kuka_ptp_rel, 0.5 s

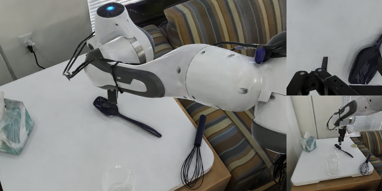R joints 27 79 -49 -61 59 119 -49, 764 -12 56, 3 0 -100, -42 91 -1, 80. Camera 381 515 929, 28 -52 -81, -88 -47 0

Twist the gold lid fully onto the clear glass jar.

PTP_REL {A1 -0.31, A2 -7.80, A3 0.12, A4 -13.42, A5 -1.82, A6 2.48, A7 -44.64}
GRIP(80.3)
